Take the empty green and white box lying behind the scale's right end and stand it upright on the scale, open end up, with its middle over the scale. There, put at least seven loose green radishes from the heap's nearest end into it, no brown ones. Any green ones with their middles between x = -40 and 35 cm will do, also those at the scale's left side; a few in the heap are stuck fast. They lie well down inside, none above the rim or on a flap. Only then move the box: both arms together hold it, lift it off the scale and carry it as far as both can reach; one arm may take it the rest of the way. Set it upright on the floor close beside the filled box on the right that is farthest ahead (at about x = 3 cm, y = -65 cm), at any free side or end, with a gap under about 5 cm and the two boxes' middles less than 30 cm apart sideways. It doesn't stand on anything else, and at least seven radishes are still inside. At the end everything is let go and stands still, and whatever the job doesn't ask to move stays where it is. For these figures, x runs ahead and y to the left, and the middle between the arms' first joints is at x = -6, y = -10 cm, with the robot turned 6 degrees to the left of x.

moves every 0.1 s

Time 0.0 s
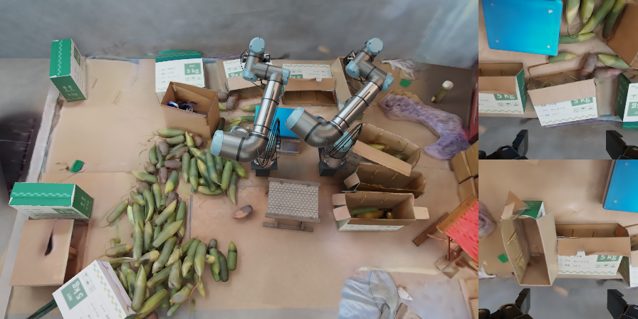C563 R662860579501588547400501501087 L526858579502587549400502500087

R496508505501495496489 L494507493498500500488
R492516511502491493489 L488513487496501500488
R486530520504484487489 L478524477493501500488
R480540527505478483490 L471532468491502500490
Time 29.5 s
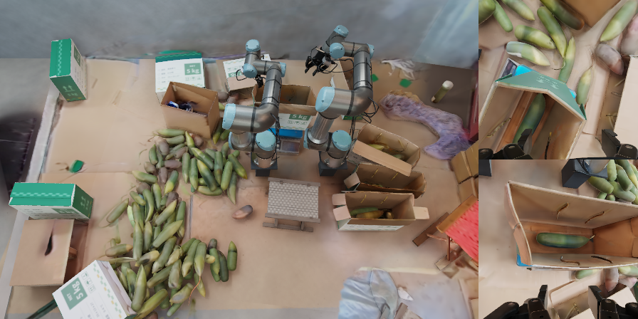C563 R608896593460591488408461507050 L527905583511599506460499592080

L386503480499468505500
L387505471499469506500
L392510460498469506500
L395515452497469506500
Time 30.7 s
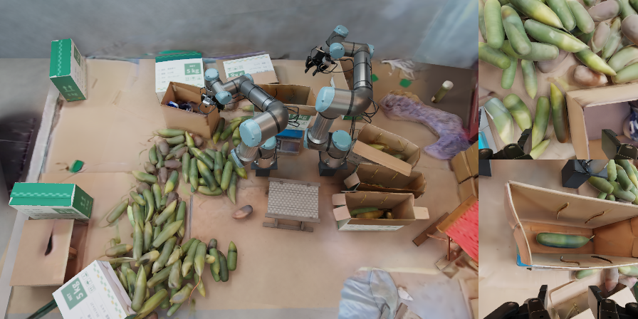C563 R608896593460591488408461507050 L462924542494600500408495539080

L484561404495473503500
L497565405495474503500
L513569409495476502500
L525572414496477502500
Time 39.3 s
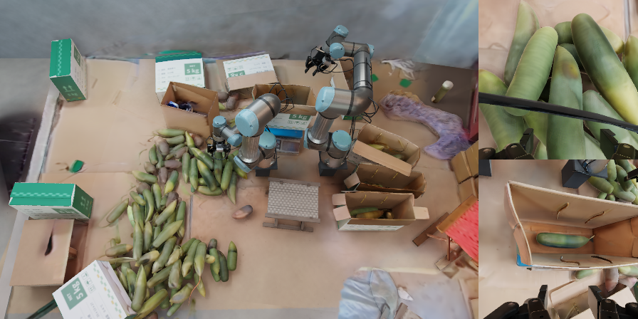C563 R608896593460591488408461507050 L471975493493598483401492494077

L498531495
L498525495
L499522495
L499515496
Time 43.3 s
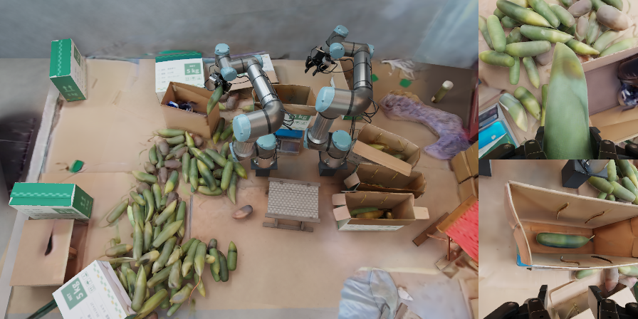C563 R608896593460591488408461507050 L478898564492600495421496561051

L607459571502535495490
L617470559502535495490
L624480549501536495490
L630487534501536495490
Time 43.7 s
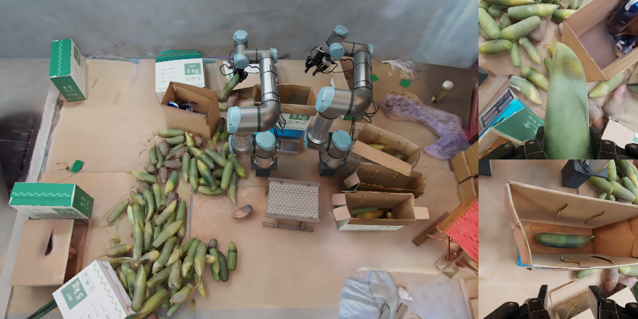C563 R608896593460591488408461507050 L505891579495600498442498581051

L634492522501537495490
L635495506501538496490
L635497493500538496490
L627499479500537497490
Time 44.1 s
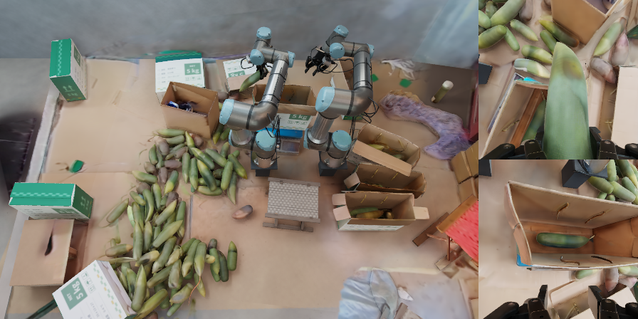C563 R608896593460591488408461507050 L538889582499600500470500595051

L619499469500536498490
L599499467500530499490
L581499468500525499490
L555499477500517500490
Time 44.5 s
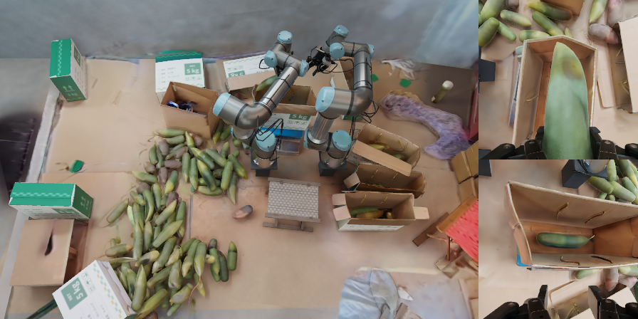C563 R608896593460591488408461507050 L563889575500600500496500600051

L534499485500511500490
L518500491500506500490
L509500496500503500490
L504500498
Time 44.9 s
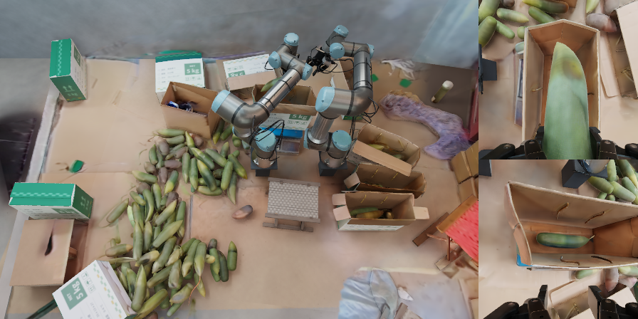C563 R608896593460591488408461507050 L569889572500600500503500600051

hold
hold
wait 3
L498515498498500500490
L497531496495500500490
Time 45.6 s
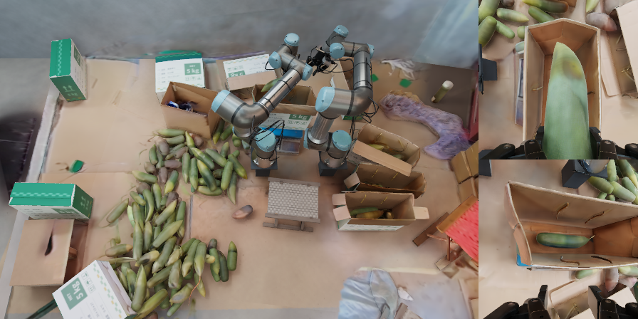C563 R608896593460591488408461507050 L569890571500600499504501600051

L495551493492500500490
L494567491490500500490
L493577489489500500490
L493582488488500500490
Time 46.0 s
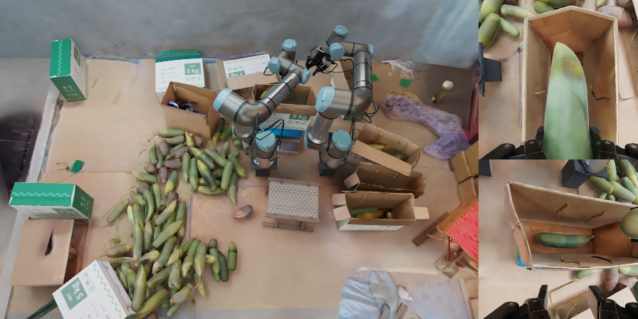C563 R608896593460591488408461507050 L568904570500600492504508600051

L494587490489500500490
L495590491491500500490
L496591494494500500490
L497591496496500500490
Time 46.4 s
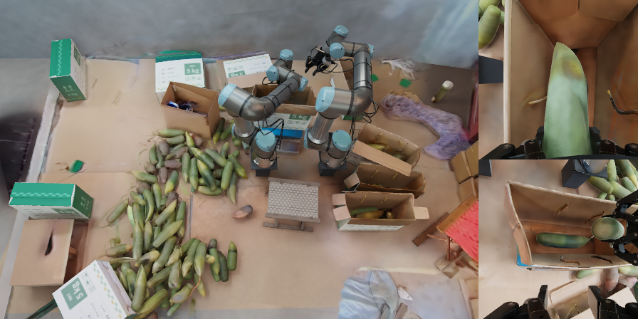C563 R608896593460591488408461507050 L567926568500599484503516599051

L498583497
L498576498
L499561498
L499548499
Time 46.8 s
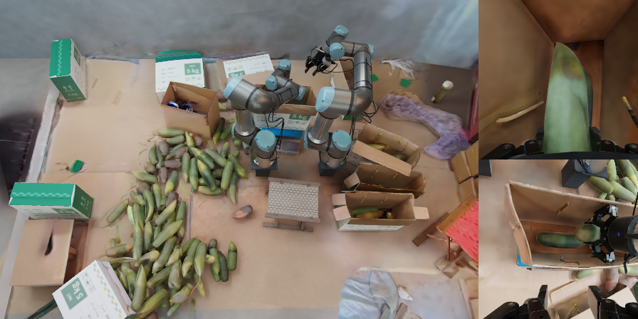C563 R608896593460591488408461507050 L567944567500599483503517598051

L499537499
L499530500
L499521500
L500514500
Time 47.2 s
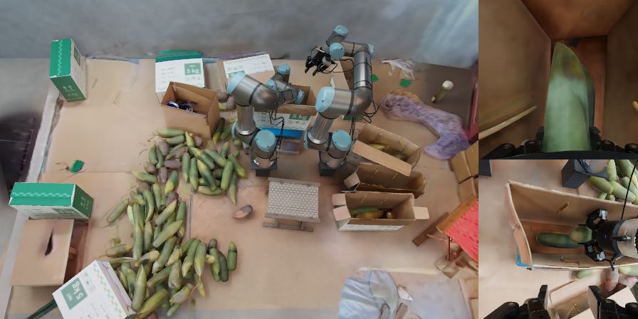C563 R608896593460591488408461507050 L567952567500598483503517598051

L500508500
L500504500
L500502500
hold
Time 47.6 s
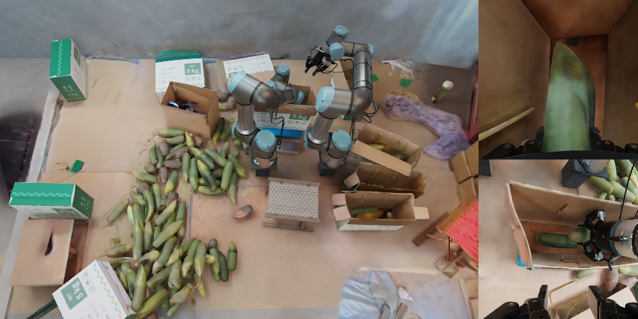C563 R608896593460591488408461507050 L567953567500598483503517598051

hold
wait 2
L500500500500500500514
L500500500500500500510
L500500500500500500510
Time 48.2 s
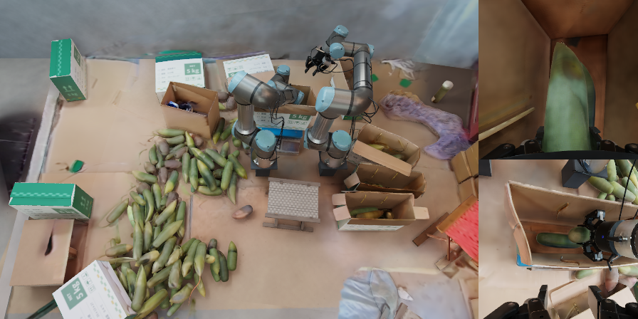C563 R608896593460591488408461507050 L567953567499598483503517598051

L500500500500500500510
L500500500500500500510
hold
hold
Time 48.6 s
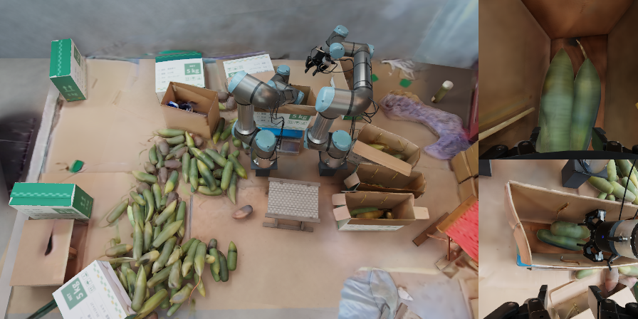C563 R608896593460591488408461507050 L567953567499598483504517598061

hold
hold
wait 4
L500485500
L500470500
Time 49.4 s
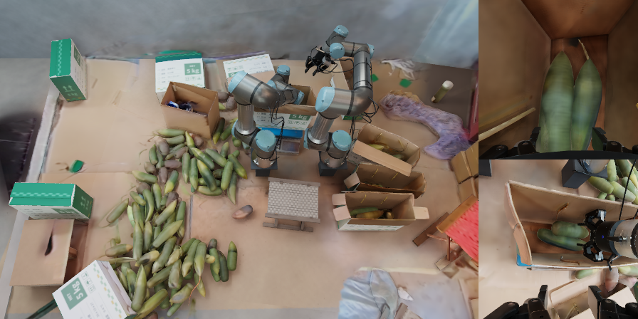C563 R608896593460591488408461507050 L567952567499598482503518598061

L500447501
L500429502
L501416503501500499500
L501407503502500498500
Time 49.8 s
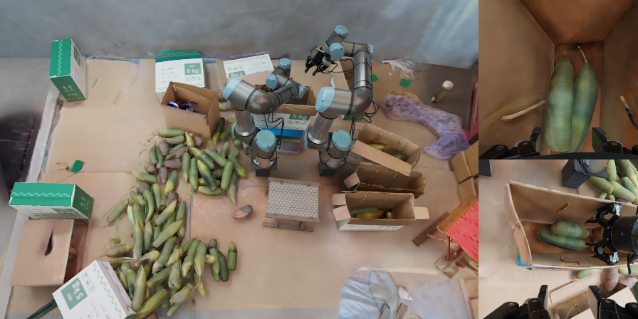C563 R608896593460591488408461507050 L567938567500598483504518598061

L504405507507499493500
L506405510511499488500
L507417512512499486500
L507428512513499486500
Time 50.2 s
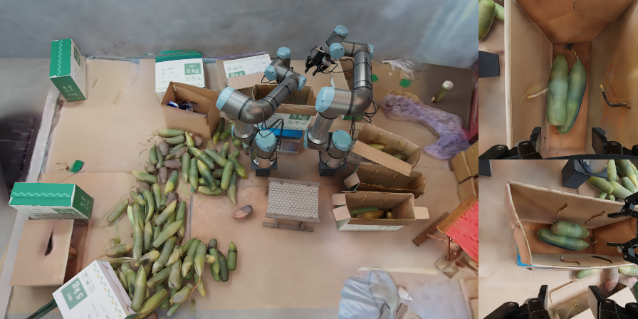C563 R608896593460591488408461507050 L568916570507599489504510599061

L505450509509499489500
L503468505506499493500
L501482503504499496500
L500491501
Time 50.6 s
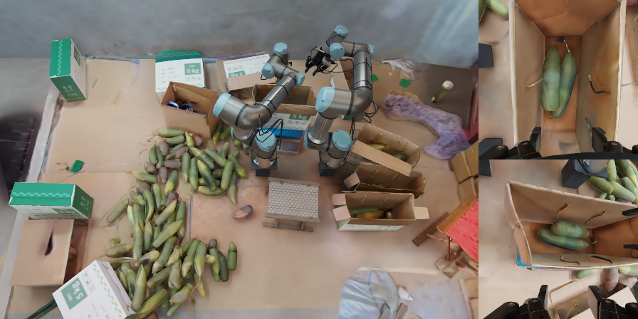C563 R608896593460591488408461507050 L569906571515599495504504600061

L500495501
L500497501
hold
hold
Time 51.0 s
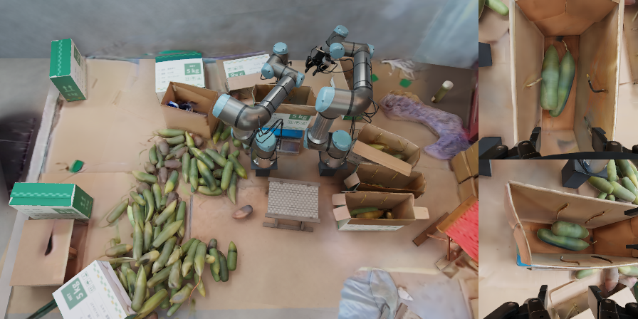C563 R608896593460591488408461507050 L569905571515599497503503600061

hold
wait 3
L485501506499496500523
L470501513499491500523
L445501522499483500523
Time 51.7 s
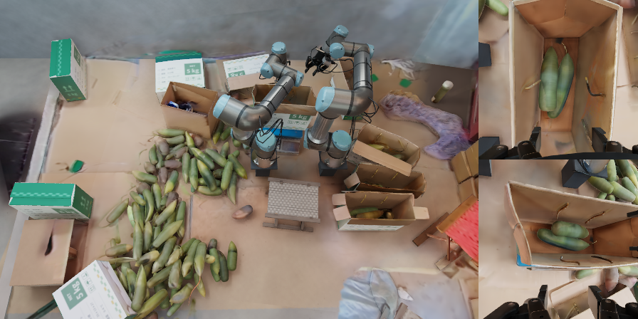C563 R608896593460591488408461507050 L566905573516599497500503600066

L425501529499477500523
L407500530499472500513
L396500528499468500500
L388500518499467500500
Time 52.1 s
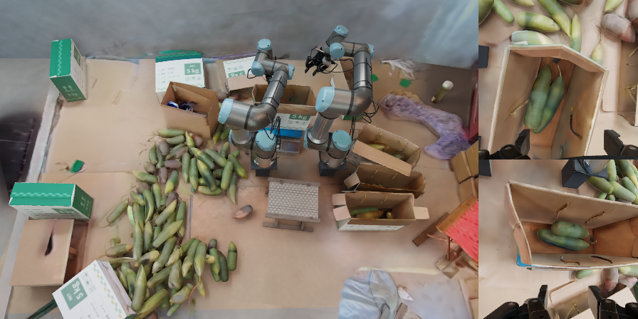C563 R608896593460591488408461507050 L546905581516599500478504598084

L383501509498466500500
L382502496498466499500
L382503486497466499500
L384505473497467498500
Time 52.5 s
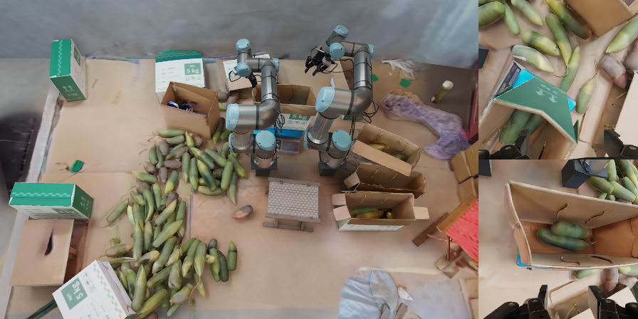C563 R608896593460591488408461507050 L517906582516599503451505587084

L386507464496467498500
L390510454496467498500
L394514446496467498500
L400518437496467497500
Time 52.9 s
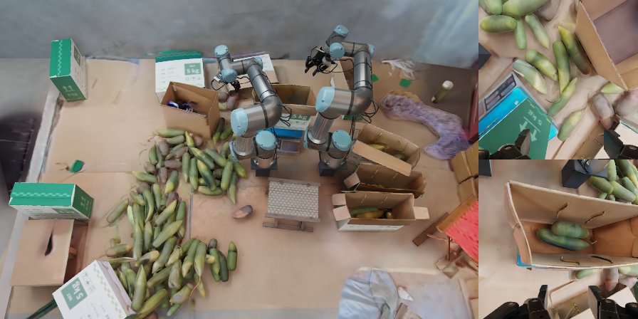C563 R608896593460591488408461507050 L490908572516599504429509570084

L405523430497468497500
L413527423497468497500
L419532417497469496500
L427536411497469496500
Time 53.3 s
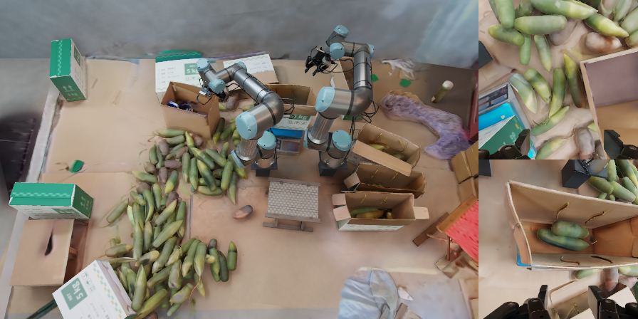C563 R608896593460591488408461507050 L468913555517598506413512549084

L434539407497469496500
L443543403498469496500
L449545400498469496500
L458548398498470496500
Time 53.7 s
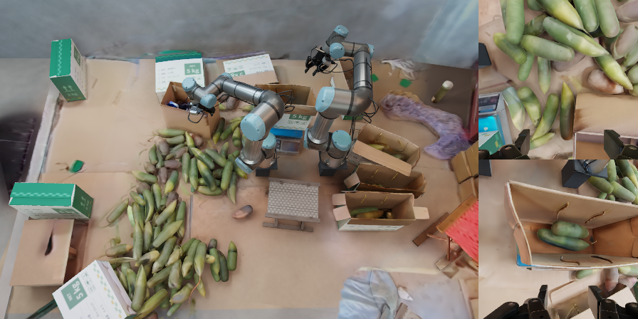C563 R608896593460591488408461507050 L452923533518598509404515524084

L466551396499470496500
L475554395499471495500
L482556395499471495500
L491561397500471495500
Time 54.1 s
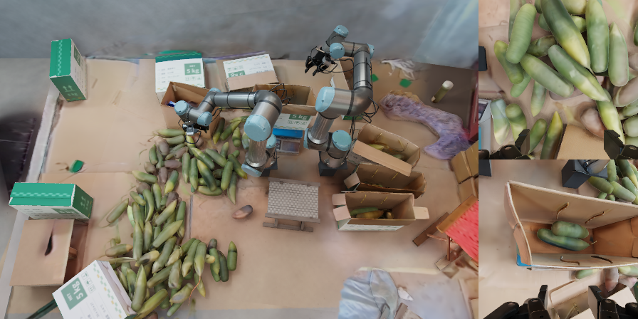C563 R608896593460591488408461507050 L444936508519597512402519500084

L498564398500471496500
L507570403500472496500
L514574406500473496500
L520575413500475496500
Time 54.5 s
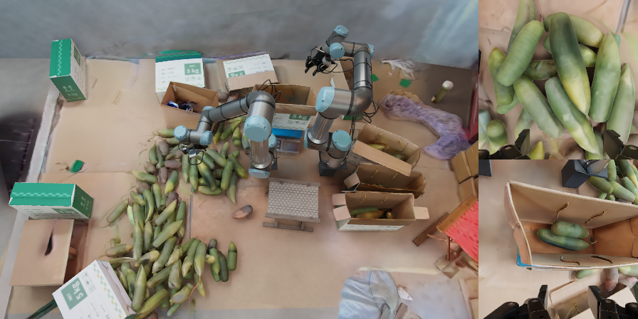C563 R608896593460591488408461507050 L443952484518597517405522477084

L523575418501476496500
L522565431501480497500
L520556443501483497500
L515538461501488498500
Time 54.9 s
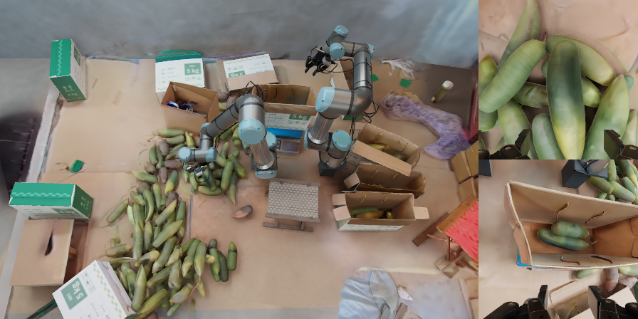C563 R608896593460591488408461507050 L448968466518596520411525460084

L510524476500492499500
L506514488500496499500
L504507494
L503504498
